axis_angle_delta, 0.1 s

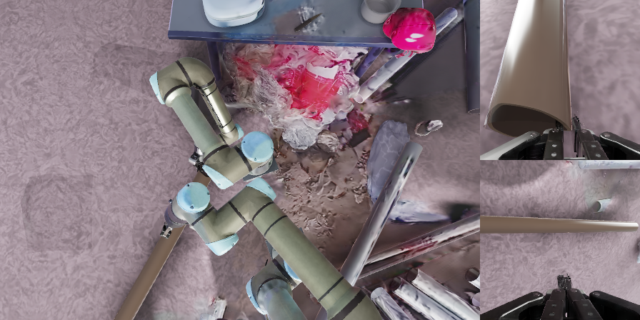R -381 57 684, -49 -10 -87, -59 -69 41, 0. L -278 314 34, -32 -48 -82, -66 73 -17, 12. Camera -139 11 1661, 6 17 -98, 94 -34 0

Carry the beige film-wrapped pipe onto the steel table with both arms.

right position: 0.6 0.1 0.2; gripper: 0.0
left position: 0.0 0.4 1.0; rotation: 0.16 -0.99 0.06 0.4; gripper: 0.0
